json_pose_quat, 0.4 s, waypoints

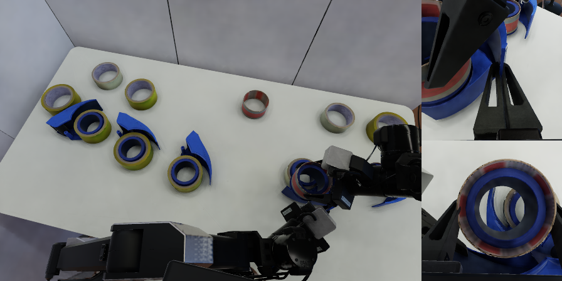R 288 -183 133, 9 64 -76, 99 -17 -2, 78. L 229 -219 107, 69 -67 -27, -69 -72 0, 4. Camera 77 8 690, 41 10 -91, 23 -97 0
{"right": {"position": [0.288, -0.183, 0.133], "rotation": [0.228, -0.719, -0.604, -0.257], "gripper": 0.078}, "left": {"position": [0.229, -0.219, 0.107], "rotation": [0.225, 0.739, -0.298, 0.561], "gripper": 0.004}}

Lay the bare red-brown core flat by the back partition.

{"right": {"position": [0.294, -0.183, 0.191], "rotation": [0.219, -0.726, -0.595, -0.265], "gripper": 0.038}, "left": {"position": [0.228, -0.220, 0.107], "rotation": [0.226, 0.738, -0.300, 0.560], "gripper": 0.000}}
